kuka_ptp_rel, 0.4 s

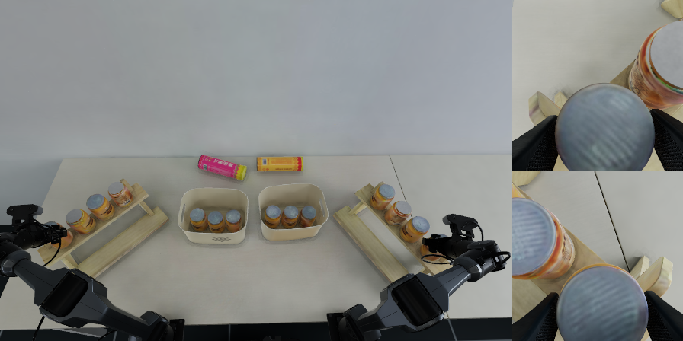R joints -66 89 -70 23 59 -59, 207 -590 219, 44 -17 -88, -30 -95 3, 63. L joints 62 108 -93 -30 63 74, 290 649 220, 52 7 -85, 8 -100 -4, 63. Camera -84 21 1085, 57 -3 -82, -4 -100 1

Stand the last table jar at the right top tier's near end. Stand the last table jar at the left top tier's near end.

R: PTP_REL {A1 0.30, A2 -0.23, A3 0.40, A4 -0.37, A5 -0.59, A6 0.43}
R: GRIP(21.4)
L: PTP_REL {A1 -0.22, A2 0.23, A3 -0.48, A4 0.69, A5 0.31, A6 -0.86}
L: GRIP(22.0)
